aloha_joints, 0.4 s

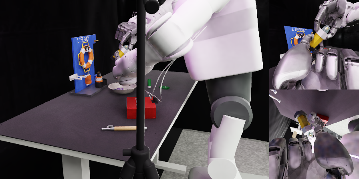R joints 98 -40 -20 99 -118 -25 17, 406 53 233, 19 53 -82, -27 -78 -57, 37, tips -53 -73 196, -50 -121 197, -28 -78 95, -8 -81 90, 11 -88 80. L joints 48 -55 12 95 57 13 -29, 416 68 212, 47 -60 65, -27 -79 -54, 32, tips -50 79 190, -49 122 192, -28 84 91, -7 86 85, 10 93 75. Camera -27 1183 391, 30 -91 -28, -95 -31 0
[0.845, -0.959, 0.203, 1.654, 0.999, 0.233, -0.507, 0.34, -0.050, 0.079, 0.190, -0.049, 0.122, 0.192, -0.028, 0.084, 0.091, -0.007, 0.086, 0.085, 0.010, 0.093, 0.075, 1.703, -0.701, -0.356, 1.721, -2.054, -0.440, 0.292, 0.39, -0.053, -0.073, 0.196, -0.050, -0.121, 0.197, -0.028, -0.078, 0.095, -0.008, -0.081, 0.090, 0.011, -0.088, 0.080]

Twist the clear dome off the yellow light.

[0.844, -0.960, 0.203, 1.655, 0.997, 0.232, -0.506, 0.00, -0.050, 0.079, 0.190, -0.049, 0.122, 0.192, -0.028, 0.084, 0.091, -0.007, 0.086, 0.085, 0.010, 0.093, 0.075, 1.714, -0.719, -0.356, 1.747, -2.055, -0.430, 0.291, 0.00, -0.053, -0.073, 0.196, -0.050, -0.121, 0.197, -0.028, -0.078, 0.095, -0.008, -0.081, 0.090, 0.011, -0.088, 0.080]
